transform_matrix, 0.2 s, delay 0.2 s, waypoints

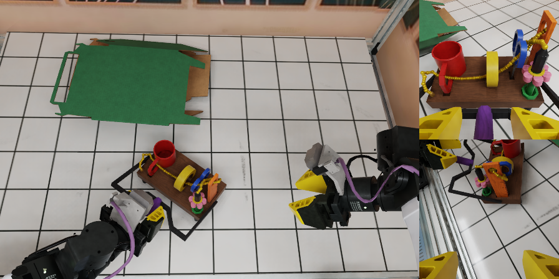R 193 -205 227, 18 76 -63, 86 -43 -29, 50. L 205 79 136, 72 -55 -42, -61 -79 0, 40. Camera 1 -4 859, 44 -5 -90, -3 -100 5
right matrix: 0.487 0.856 0.175 0.193 0.485 -0.432 0.761 -0.205 0.726 -0.285 -0.625 0.227; gripper: 0.050
left matrix: 0.333 -0.610 0.719 0.205 -0.258 -0.792 -0.553 0.079 0.907 -0.001 -0.421 0.136; gripper: 0.040

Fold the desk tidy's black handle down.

right matrix: 0.491 0.853 0.177 0.192 0.483 -0.435 0.760 -0.204 0.725 -0.287 -0.625 0.227
left matrix: 0.320 -0.596 0.737 0.201 -0.241 -0.803 -0.545 0.085 0.916 -0.003 -0.401 0.114; gripper: 0.041
